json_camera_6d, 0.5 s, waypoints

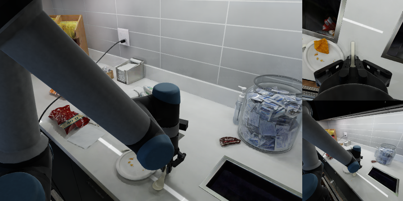R 51 227 698, 3 87 49, 90 19 -40, 11. Camera 569, -2 -88 -48
{"arm": {"position": [0.051, 0.227, 0.698], "rotation": [0.441, -0.448, 0.778, 0.897, 0.190, -0.399], "gripper": 0.011}}

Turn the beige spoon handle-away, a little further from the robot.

{"arm": {"position": [0.050, 0.230, 0.700], "rotation": [0.441, -0.446, 0.779, 0.897, 0.192, -0.398], "gripper": 0.000}}
